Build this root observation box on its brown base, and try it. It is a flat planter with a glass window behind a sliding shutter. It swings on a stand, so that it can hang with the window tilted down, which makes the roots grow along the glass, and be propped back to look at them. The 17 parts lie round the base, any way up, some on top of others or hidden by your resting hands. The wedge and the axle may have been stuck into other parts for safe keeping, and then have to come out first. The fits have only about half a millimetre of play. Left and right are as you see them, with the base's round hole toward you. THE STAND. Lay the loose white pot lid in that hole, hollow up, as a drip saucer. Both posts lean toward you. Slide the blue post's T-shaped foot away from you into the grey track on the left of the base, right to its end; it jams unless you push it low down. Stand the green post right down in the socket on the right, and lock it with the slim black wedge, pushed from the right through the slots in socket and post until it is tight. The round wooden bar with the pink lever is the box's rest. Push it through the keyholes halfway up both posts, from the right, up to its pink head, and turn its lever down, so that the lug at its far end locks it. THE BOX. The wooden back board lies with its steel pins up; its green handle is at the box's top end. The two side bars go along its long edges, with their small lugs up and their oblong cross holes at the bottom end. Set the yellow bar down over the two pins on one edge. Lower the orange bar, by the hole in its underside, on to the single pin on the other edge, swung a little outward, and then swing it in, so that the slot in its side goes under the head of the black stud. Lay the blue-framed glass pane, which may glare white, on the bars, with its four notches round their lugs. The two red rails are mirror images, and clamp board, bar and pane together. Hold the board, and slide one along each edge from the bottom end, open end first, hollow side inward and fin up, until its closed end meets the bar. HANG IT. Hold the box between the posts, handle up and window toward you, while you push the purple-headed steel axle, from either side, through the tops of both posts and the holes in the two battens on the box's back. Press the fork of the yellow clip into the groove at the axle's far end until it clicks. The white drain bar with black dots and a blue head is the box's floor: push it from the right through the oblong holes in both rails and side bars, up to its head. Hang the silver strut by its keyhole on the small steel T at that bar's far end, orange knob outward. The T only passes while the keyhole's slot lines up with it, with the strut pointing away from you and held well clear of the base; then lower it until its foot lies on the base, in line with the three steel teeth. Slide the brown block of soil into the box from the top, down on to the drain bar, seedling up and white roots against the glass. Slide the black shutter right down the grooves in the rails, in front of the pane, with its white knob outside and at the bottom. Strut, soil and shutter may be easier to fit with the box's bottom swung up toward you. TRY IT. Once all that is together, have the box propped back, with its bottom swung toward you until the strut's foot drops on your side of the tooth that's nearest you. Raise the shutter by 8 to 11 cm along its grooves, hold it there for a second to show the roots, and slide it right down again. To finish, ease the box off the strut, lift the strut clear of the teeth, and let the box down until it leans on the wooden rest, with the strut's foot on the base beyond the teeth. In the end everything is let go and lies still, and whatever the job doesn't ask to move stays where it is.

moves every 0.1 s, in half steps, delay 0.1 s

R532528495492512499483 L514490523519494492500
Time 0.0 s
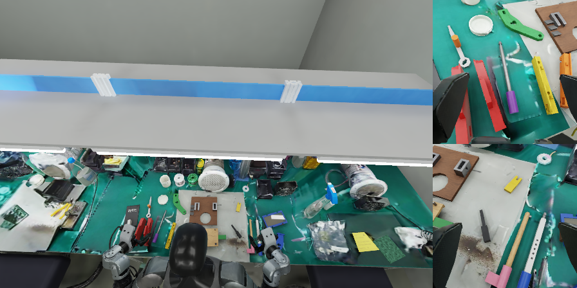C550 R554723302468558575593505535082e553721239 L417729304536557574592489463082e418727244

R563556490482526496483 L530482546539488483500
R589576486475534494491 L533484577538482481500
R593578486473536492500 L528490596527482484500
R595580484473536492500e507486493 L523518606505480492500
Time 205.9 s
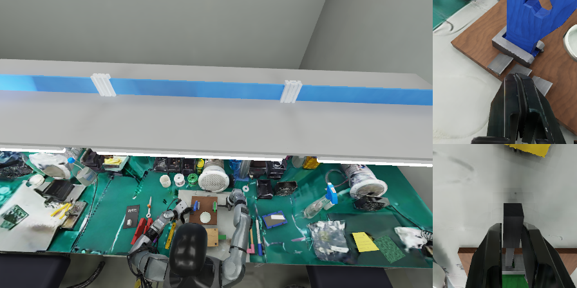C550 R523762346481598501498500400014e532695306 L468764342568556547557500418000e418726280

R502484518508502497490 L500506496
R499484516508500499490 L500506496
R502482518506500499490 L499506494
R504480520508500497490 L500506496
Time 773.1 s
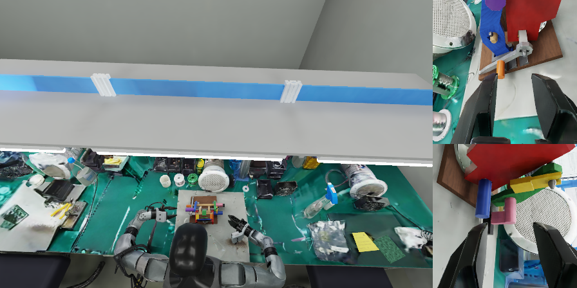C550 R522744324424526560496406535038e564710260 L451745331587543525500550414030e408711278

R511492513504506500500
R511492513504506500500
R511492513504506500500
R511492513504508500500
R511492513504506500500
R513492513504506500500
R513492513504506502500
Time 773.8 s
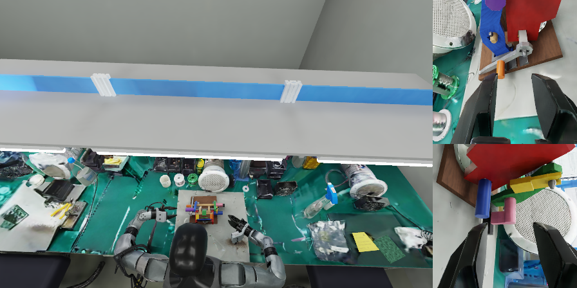C550 R522744324424526560496406535038e564710260 L451745331587543525500550414030e408711278

done
